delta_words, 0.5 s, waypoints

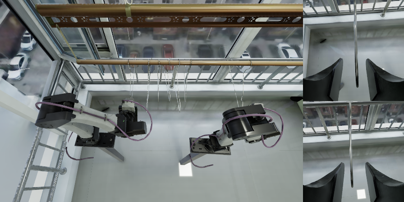R 496 798 349, 8 24 97, 100 -5 -7, 38. L -121 804 350, 3 42 91, 100 4 -5, 41. Camera 857, 0 89 46, 100 0 0

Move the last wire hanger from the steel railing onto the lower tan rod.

R left 3 down 41 near 36 tipnear 7 ccw 1 tipleft 1 open 14 L left 11 up 9 near 62 tipnear 15 ccw 2 open 20
